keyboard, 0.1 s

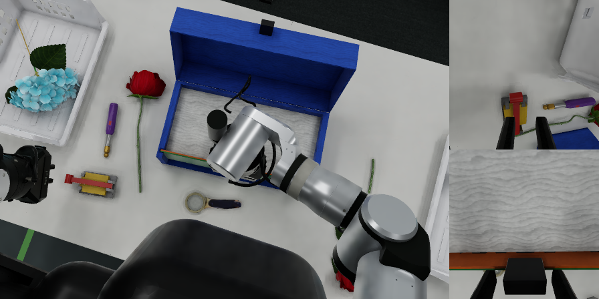R 25 957 148, -1 100 0, 97 1 -23, 61. L -401 962 135, 17 97 19, 14 -21 97, 24. Camera 1071, 0 98 19, 100 0 0

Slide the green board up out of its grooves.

R> x41
